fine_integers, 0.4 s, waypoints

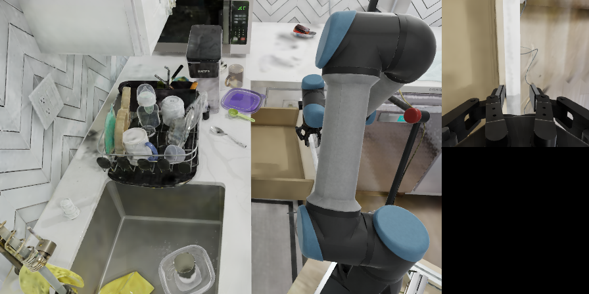R 390 -422 -59, -15 -13 -98, -76 -62 20, 35. Camera 48 516 814, 48 -53 -70, -74 -67 0
39018,-42153,-5864,26649,-12723,-1191,3550

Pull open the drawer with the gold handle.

38652,-42328,-6176,26601,-12715,-1282,3566
